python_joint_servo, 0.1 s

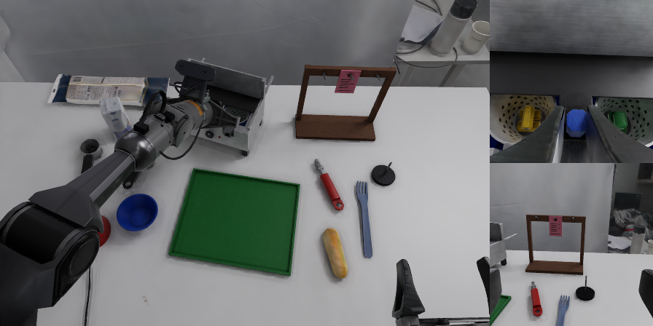R joints 16 0 0 2 8 -3, 188 -292 220, 100 3 -1, 3 -100 1, 105. L joints -24 129 -106 8 21 -12, 575 53 111, 72 -26 -64, -34 -94 0, 14. Camera 39 -18 722, 54 0 -84, 0 -100 0
right.servo_j([0.280, -0.003, -0.005, 0.040, 0.145, -0.061])
right.gripper.move(0.105)
left.servo_j([-0.419, 2.247, -1.849, 0.146, 0.362, -0.207])
left.gripper.move(0.014)

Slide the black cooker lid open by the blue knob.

left.servo_j([-0.415, 2.373, -2.104, 0.098, 0.498, -0.155])
left.gripper.move(0.000)
